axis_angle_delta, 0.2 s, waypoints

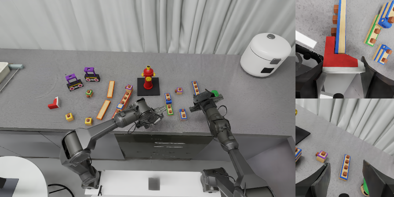R 351 -244 172, 94 12 -32, 26 -87 42, 54. L 236 -16 106, 29 -25 -92, 47 -81 36, 58. Camera -145 11 870, 55 1 -83, 3 -100 0

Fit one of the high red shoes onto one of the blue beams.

right gripper: 5.6
left position: 1.3 -0.1 0.5; rotation: -0.03 -0.97 -0.24 4.1; gripper: 1.7
